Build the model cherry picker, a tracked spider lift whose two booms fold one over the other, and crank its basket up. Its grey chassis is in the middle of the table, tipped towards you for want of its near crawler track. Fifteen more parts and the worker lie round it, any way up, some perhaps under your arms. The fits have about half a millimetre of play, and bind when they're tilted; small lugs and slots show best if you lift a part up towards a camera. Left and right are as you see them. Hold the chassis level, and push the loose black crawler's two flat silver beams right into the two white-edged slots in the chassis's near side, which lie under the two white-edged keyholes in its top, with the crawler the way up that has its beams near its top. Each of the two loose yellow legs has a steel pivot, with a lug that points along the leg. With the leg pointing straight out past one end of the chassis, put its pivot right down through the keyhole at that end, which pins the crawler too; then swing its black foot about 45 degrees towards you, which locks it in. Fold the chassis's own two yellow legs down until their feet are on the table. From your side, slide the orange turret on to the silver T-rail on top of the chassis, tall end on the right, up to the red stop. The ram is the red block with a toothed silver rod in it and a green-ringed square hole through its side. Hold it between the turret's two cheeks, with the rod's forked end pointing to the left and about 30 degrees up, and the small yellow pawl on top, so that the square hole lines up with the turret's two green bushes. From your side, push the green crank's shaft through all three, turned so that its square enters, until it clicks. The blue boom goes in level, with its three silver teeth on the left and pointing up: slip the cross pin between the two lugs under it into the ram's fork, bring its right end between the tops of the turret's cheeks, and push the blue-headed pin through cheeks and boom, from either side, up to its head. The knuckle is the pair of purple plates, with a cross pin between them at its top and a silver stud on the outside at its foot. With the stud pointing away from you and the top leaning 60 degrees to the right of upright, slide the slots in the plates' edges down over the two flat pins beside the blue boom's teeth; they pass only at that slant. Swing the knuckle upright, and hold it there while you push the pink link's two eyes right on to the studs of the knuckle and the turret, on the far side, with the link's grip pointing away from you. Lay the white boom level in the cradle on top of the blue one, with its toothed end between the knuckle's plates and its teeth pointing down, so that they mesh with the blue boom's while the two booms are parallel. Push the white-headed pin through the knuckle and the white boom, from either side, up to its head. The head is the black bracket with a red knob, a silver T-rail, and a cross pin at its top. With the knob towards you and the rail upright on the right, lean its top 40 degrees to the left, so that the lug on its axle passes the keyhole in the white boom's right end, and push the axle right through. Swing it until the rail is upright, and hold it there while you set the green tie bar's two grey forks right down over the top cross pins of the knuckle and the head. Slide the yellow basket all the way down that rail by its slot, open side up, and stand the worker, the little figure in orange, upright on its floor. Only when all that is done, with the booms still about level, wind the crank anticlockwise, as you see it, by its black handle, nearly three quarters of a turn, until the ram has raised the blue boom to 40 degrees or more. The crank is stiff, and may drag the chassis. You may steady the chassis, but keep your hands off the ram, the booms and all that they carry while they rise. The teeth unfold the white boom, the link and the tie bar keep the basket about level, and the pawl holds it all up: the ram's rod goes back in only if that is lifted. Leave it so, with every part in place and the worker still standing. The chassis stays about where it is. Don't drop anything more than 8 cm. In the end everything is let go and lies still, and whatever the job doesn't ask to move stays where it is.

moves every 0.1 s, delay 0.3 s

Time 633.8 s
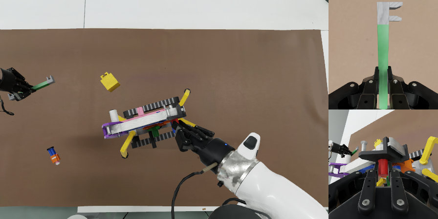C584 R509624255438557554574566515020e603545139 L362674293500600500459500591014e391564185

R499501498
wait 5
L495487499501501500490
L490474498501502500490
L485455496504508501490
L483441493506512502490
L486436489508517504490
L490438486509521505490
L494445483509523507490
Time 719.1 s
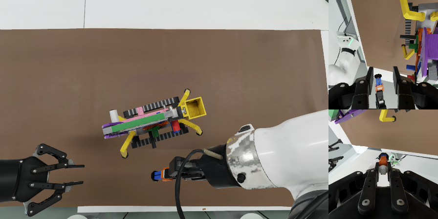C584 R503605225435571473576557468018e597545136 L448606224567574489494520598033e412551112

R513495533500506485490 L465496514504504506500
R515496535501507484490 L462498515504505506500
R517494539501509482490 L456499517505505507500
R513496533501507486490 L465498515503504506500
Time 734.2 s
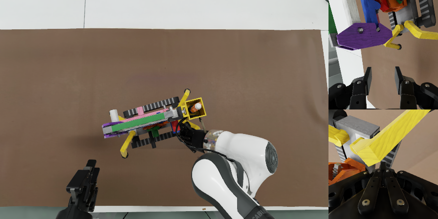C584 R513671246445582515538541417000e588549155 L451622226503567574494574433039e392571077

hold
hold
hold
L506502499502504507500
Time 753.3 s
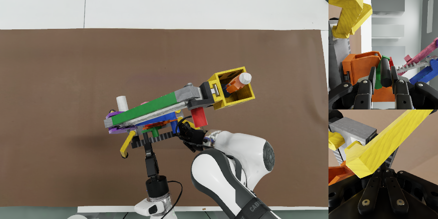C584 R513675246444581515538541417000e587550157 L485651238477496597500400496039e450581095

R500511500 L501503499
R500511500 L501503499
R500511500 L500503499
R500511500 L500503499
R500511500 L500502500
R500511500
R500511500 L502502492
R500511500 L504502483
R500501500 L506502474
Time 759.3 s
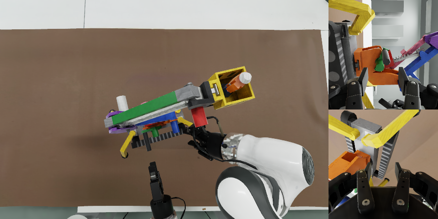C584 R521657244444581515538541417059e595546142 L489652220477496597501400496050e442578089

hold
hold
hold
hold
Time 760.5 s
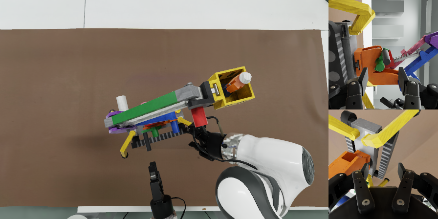C584 R521657244444581515538541417060e595546142 L489652220477496597501400496050e442578089

done
